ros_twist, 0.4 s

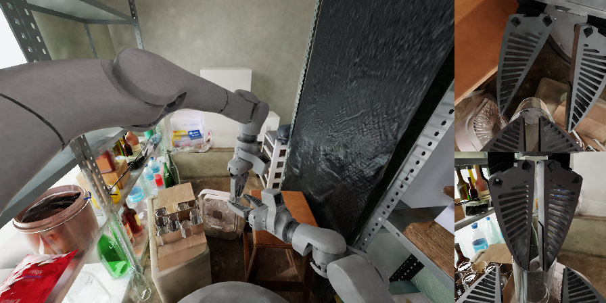R 510 -18 126, 77 56 -33, 54 -83 -14, 73. L 528 -13 139, -6 13 -99, -73 67 13, 16. Base. Camera 38 25 621, 86 0 -50, 0 -100 0

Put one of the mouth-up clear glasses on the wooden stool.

right_twist: {linear: {x: 0.045, y: 0.028, z: -0.019}, angular: {x: -0.01, y: 0.01, z: 0.00}}
right_gripper: {position: 0.073}
left_twist: {linear: {x: 0.005, y: 0.002, z: 0.004}, angular: {x: 0.00, y: -0.02, z: 0.01}}
left_gripper: {position: 0.045}
cmd_vel: {linear: {x: 0.000, y: 0.000}, angular: {z: 0.000}}
